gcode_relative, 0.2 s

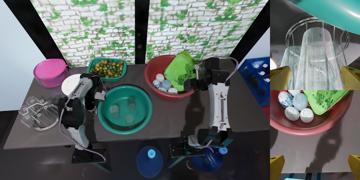R 276 -355 309, 45 -1 -89, 1 -100 2, 94. L 320 315 131, -9 36 -93, -98 -21 1, 75. Camera -197 4 995, 57 -1 -82, -6 -100 -3

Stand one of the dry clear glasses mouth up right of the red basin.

T2 G91 G1 X0.1 Y0.1 Z-0.6 A0.0 B-0.2 C0.0 S75.7
